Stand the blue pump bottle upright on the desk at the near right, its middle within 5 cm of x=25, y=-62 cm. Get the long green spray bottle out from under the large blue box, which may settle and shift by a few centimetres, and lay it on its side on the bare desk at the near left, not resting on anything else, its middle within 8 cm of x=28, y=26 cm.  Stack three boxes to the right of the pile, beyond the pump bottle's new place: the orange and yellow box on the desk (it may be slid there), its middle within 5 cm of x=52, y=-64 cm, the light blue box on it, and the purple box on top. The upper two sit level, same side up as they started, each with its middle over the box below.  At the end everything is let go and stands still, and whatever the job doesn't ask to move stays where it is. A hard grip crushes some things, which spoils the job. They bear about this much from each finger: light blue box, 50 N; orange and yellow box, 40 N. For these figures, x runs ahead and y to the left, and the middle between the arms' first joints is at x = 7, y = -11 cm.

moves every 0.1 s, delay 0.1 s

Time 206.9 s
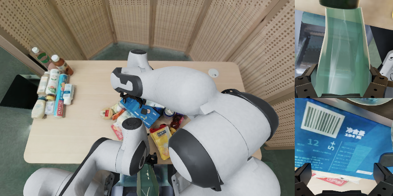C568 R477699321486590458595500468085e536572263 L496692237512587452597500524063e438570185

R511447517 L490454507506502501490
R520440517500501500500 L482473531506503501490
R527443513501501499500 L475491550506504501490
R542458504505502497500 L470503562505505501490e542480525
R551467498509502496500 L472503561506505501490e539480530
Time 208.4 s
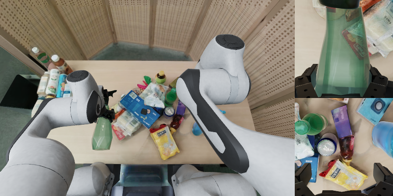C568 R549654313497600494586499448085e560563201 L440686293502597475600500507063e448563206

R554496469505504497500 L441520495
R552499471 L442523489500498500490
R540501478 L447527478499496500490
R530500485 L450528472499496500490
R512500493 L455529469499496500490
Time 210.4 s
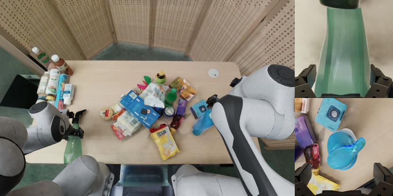C568 R577658298500600500583500444085e559571182 L394720274505596473599500517075e424560238

R501524502 L500485500500500500506
R501523501 L500470500
R501514501 L500450505503500501500
R501505501 L501443508506500501500
R502498501 L500445515511500501500
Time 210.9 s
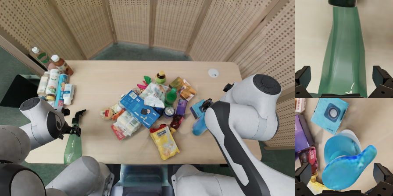C568 R577668299500600500583500444085e560569186 L393705276503597476599501517085e437560226

L499450521514500501500
L499465518512500501500
L500475512508500500500
L500489505504500500500
L501496501
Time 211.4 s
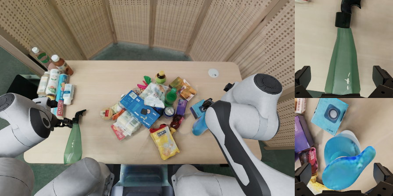C568 R577668299500600500583500444085e560569186 L391685284501600494598500517085e454565204

L502501499
hold
hold
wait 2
R499500500500501500460
R499500500500501500460
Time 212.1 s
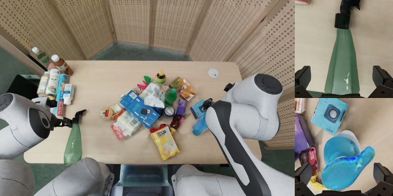C568 R577668299500600500583500444084e560569186 L392685284501600495599500517085e454565203

R499500500500500500460
R499500500500500500460
R499500501500500500460
R500500501500500500460
R500500501500500500460
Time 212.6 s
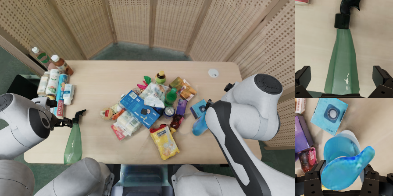C568 R577668299500600500583500444042e560569185 L392685284501600495599500517085e454565203

R499500500500500500463
R506488496500500500466
R514476492500500500466
R534477482500500500466
R548488475
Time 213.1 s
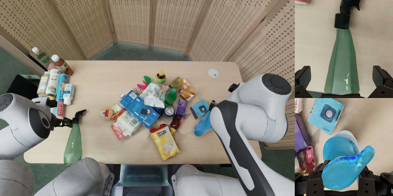C568 R582663296500600500583500444035e559571183 L392685284501600495599500517085e454565203

R553501471
R550500473
R549495475
R550495474
R540496479
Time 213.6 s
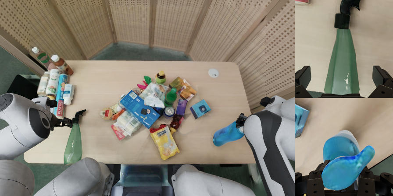C568 R608663281500600500583500444035e555574177 L392685284501600495599500517085e454565203

R530497486
R514497496
R506496500
R501496503
R501496503
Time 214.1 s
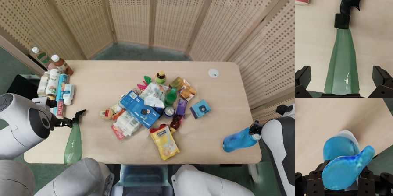C568 R618663276500600499583500444035e554574178 L392685284501600495599500517085e454565203

R501496503
R501496503
R501496503
R500497502
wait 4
R500507500
R501514500
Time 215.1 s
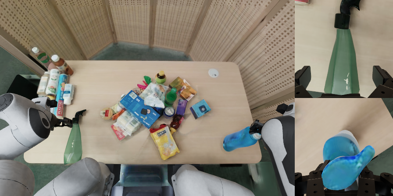C568 R618662276500600500583500444035e554574178 L392685284501600495599500517085e454565203

R501516500
R502512500
R502504500
R502502499
R501501499501500500540
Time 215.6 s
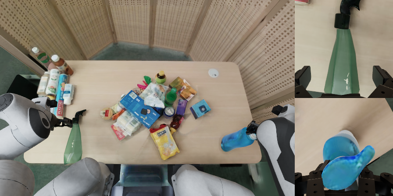C568 R618667277500600499583500444035e555572180 L392685284501600495599500517085e454565203

R501500499501500500540
R501500500501499500540
R499502499500499500540
R498504498499500500534
R498504498499500500526
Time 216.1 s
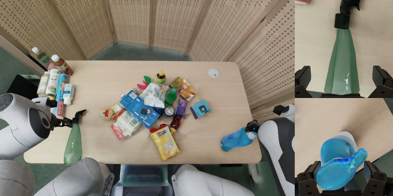C568 R619667277500600500583500444064e555573179 L392685284501600495599500517085e454565203

R499504498500500500517
R499504498500500500509
R499504499
R499504499
R499504499
R499504499
R499504499
R500503499
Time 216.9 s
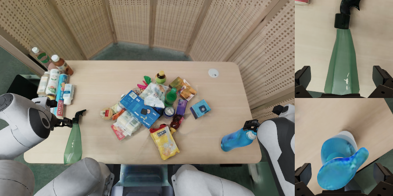C568 R618667277500600500583500444085e555573179 L392685284501600495599500517085e454565203

hold
hold
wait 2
R500483499
R500466499
R489458511500502501500
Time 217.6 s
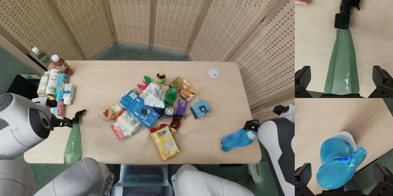C568 R619664277501600500583499444085e555573179 L392685284501600495599500517085e454565203

R478465524500504501500
R465486542499507501500
R459499549499509501500
R460518550499510500500
R463529547500511500500
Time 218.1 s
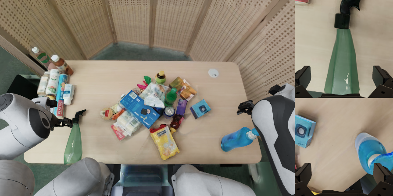C568 R604654294500600500576500435085e557570185 L392685284501600495599500517085e454565203

R470544537500511500500
R475552532500510500500
R478557528500509500500
R478556529500509501500
R478555528500509500500
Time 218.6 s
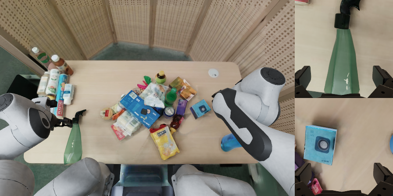C568 R590680311500600500562499421085e561561210 L392685284501600495599500517085e454565203

R478553528501509500500
R482541522501507500500
R488529516500505501500
R495511509500503501500
R497502504
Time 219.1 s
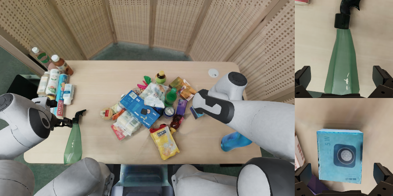C568 R581702321500600500551500414085e562560238 L392685284501600495599500517085e454565203

R498498500
R498498499
hold
hold
hold
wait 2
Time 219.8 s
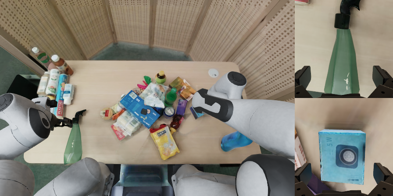C568 R581702322500600500551500414085e562560239 L392685284501600495599500517085e454565203

hold
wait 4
R500511501
R500522501
R501527502
R501523502
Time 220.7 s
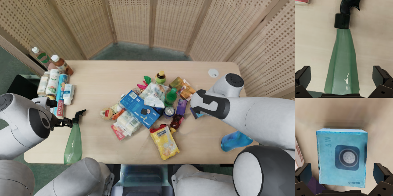C568 R581707321500600500551500414085e561561243 L392685284501600495599500517085e454565203

R501517502
R501518502
R501520502
R501519502
R501510502
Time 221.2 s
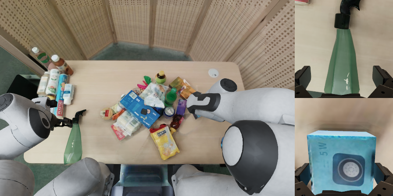C568 R580717322500600500551500414085e561564254 L392685284501600495599500517085e454565203

R502503501
hold
hold
hold
hold
hold
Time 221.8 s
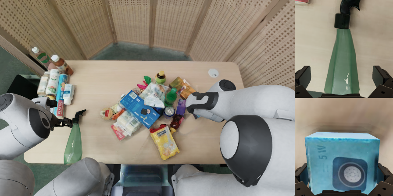C568 R581718322500600500551500414085e560566256 L392685284501600495599500517085e454565203

hold
hold
R500500500500499499460
R500500500500499499460
R500500500500501500460
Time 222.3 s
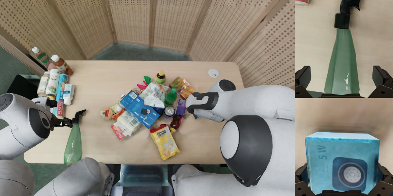C568 R581718322500600500552500414078e561565256 L392685284501600495599500517085e454565203

R500501500500501500460
R500502501500500500460
R500502500500500500460
R500487501500500500460
R500473501
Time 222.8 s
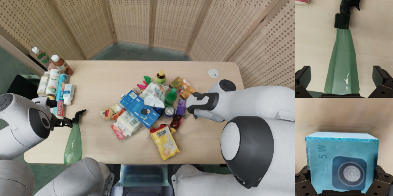C568 R581718322500600500551500414070e561565255 L392685284501600495599500517085e454565203

R495462507500505500490
R490464511499509500490
R486480517499518500490
R486490520499527500490
R485498522500530499490
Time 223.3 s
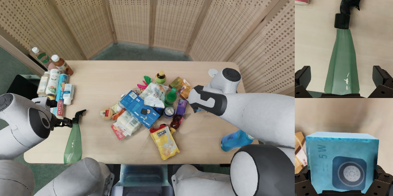C568 R577703326500600500537500407070e561561243 L392685284501600495599500517085e454565203

R482501525500530499490
R480502527500529500490
R481502526500530500490
R482501526500530500490
R481500526499529500490
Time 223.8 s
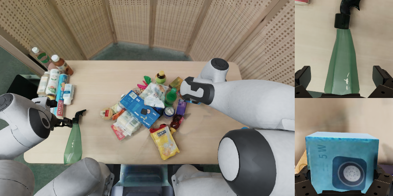C568 R568703339500600500474500403070e557564252 L392685284501600495599500517085e454565203

R481501526499529500490
R482501527500529500490
R486501521500522500490
R489501515500516500490
R496500507500508500490
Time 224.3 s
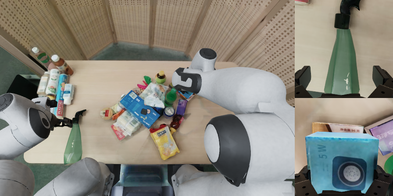C568 R559704351500600500432500427070e554567260 L392685284501600495599500517085e454565203

R499500503
hold
hold
hold
hold
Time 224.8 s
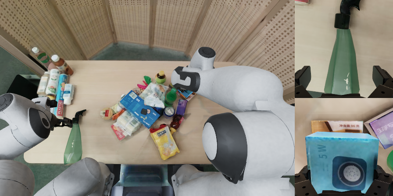C568 R558704352500600500429500430070e553568261 L392685284501600495599500517085e454565203

hold
hold
hold
R500509499
R500518499
R500520500
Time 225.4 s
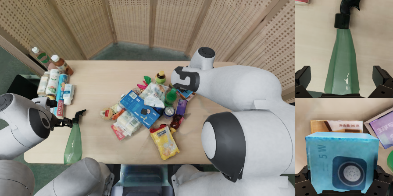C568 R558704352500600500429500430070e553568262 L392685284501600495599500517085e454565203

R499514501
R499503500
hold
R500501500500500500515
R500501500500500500515
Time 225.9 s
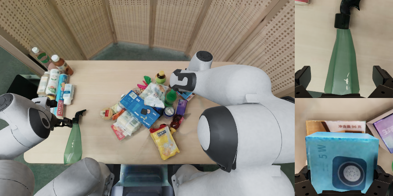C568 R558710352500600500429500430070e552570266 L392685284501600495599500517085e454565203

R500501500500500500515
R500501500500500500510
hold
hold
hold
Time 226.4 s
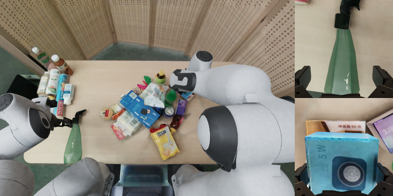C568 R558710352500600500429500430085e552570265 L392685284501600495599500517085e454565203

hold
R500485500
R500469500
R493463515500508500495
R486471530499515500495
R478491547499519499487
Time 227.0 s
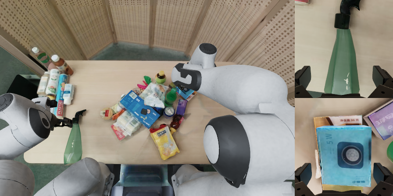C568 R556699357500600501423500436082e553568261 L392685284501600495599500517085e454565203

R476500553499522500491
R482500543499518500488
R488498530499513500500
R495497512500506500500
R498499502
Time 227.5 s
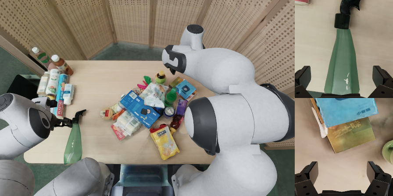C568 R547697377500600500408500462067e547576274 L392685284501600495599500517085e454565203

R501500497
hold
R499498499
hold
hold
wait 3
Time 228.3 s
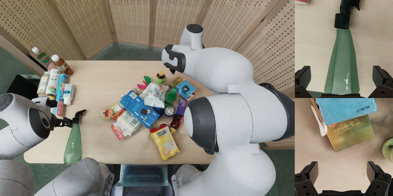C568 R547698378500600500408500462067e547576274 L392685284501600495599500517085e454565203

hold
hold
hold
R500516500
R499531500
R499542502
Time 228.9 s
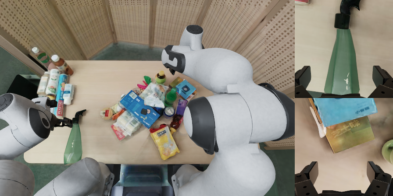C568 R546701377500600500408500462067e547577275 L392685284501600495599500517085e454565203

R498539503
R499531503
R500530502
R500522497
R499513492
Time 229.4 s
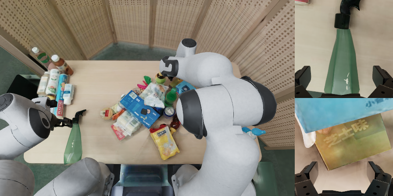C568 R546719376500600500408500462067e545584283 L392685284501600495599500517085e454565203

R503502486500496500500
R507499483500494500500
R512500481500493500500
R514501481500491500500
R515501481500490500500
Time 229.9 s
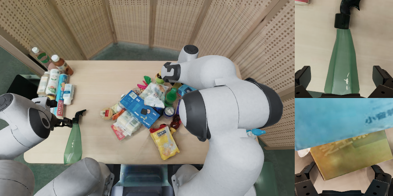C568 R550721369500600500412500453067e547582281 L392685284501600495599500517085e454565203

R515500482500491500500
R515499483500491501500
R516500484500491501500
R517500485500491500500
R517500485500491500500
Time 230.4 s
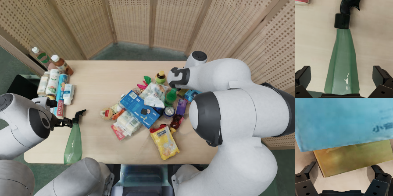C568 R558721360500600499421499438067e551578277 L392685284501600495599500517085e454565203

R517500486501492500500
R519500487501492500500
R520501488500491500500
R518500489500491500500
R519499490500492500500
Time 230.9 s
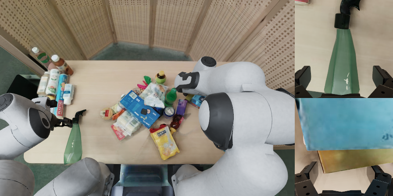C568 R568721353500600500432500426067e556576274 L392685284501600495599500517085e454565203

R520500489500492500500
R521500490500492500500
R521500492500492500500
R520500492500492500500
R520500492500492500500
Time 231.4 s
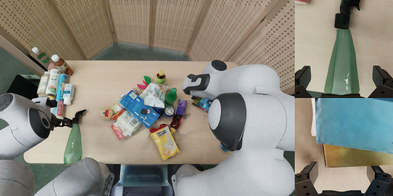C568 R579721348500600499444500417067e561574272 L392685284501600495599500517085e454565203

R522500492501493500500
R522500493501493500500
R522500495500493500500
R521500496500493500500
R522500496500493500500
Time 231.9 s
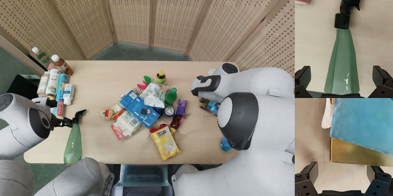C568 R589721345500600500454500411067e565574271 L392685284501600495599500517085e454565203

R522500496500493500500
R522501496500493500500
R520501497499493500500
R512502499499496501500
R503501501
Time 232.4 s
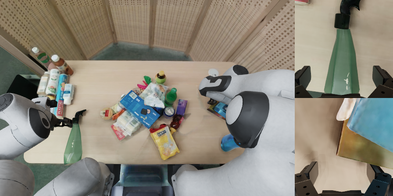C568 R601721342500600500467500406067e570574270 L392685284501600495599500517085e454565203

R498501502
hold
hold
hold
R497485503
R493469505
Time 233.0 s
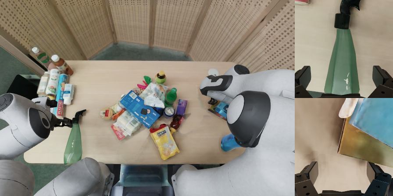C568 R601720342500600500467500405067e570573269 L392685284501600495599500517085e454565203

R490452502
R490449497
R497467487500487498500
R502484481500474497500
R506498473501470497506
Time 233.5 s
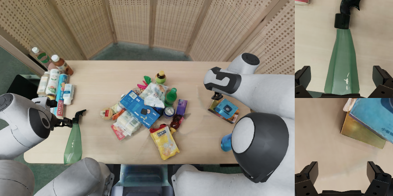C568 R598700341501600500481500402067e566565255 L392685284501600495599500517085e454565203

R508498471501469497506
R508498468501469497508
R507500468501469497500
R508503468502468498506
R508503468503468499500
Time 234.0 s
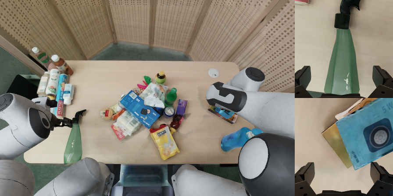C568 R602700326505600503540501409077e565562244 L392685284501600495599500517085e454565203

R508503469503469499506
R508503470503469498500
R506503476502476499505
R504502482502483499500
R502500493501491500500
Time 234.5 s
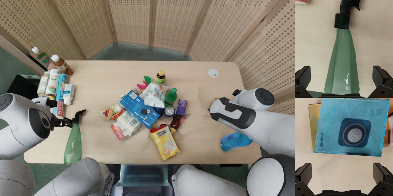C568 R606702311504599509581502442084e564560234 L392685284501600495599500517085e454565203

hold
hold
hold
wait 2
R498513500501500499500
R497527500502500498500
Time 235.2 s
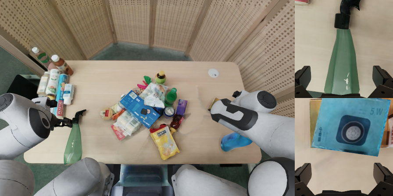C568 R606702310503599510584503446085e564560235 L392685284501600495599500517085e454565203

R497536499503500498500
R499534500
R501526503
R501525505
R505515507
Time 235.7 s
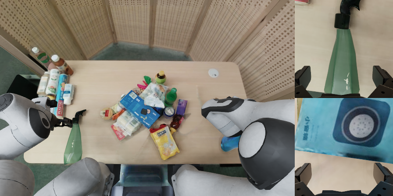C568 R605718310505599513584503446085e568564252 L392685284501600495599500517085e454565203

R508506509
R511498513501496500500
R512499512500491500500
R516501513500488500500
R516501515500488500500
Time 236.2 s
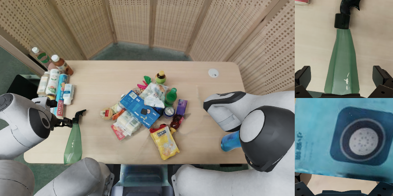C568 R610721315504599514588503454085e572568258 L392685284501600495599500517085e454565203

R515501516500487500500
R514501516500487500500
R512501515500488500500
R512500515500488500500
R506500509500493500500
